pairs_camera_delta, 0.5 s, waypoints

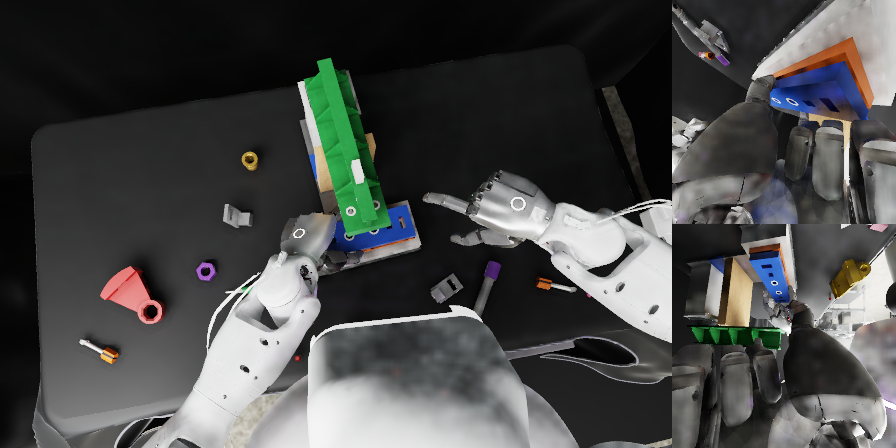R 184 -15 918, -55 -1 83, 57 72 39, 75, tips -54 -54 198, -51 -143 199, -22 -78 94, -2 -80 88, 17 -86 79. L 28 26 1057, 49 8 87, -26 -94 23, 59, tips -58 63 192, -59 137 194, -27 82 91, -7 83 86, 12 89 76. Camera 1101, 0 -23 -97

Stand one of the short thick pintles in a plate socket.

R: position x=+0 y=+0 z=+0 grip=+2 thumb thumb_x=+0 thumb_y=-1 thumb_z=+0 middle middle_x=+0 middle_y=+0 middle_z=+0 | L: position x=+0 y=+0 z=+1 rotation rx=+0.4 ry=-0.1 rz=+0.0 grip=+11 thumb thumb_x=-2 thumb_y=-5 thumb_z=+0 index index_x=-1 index_y=+3 index_z=+0
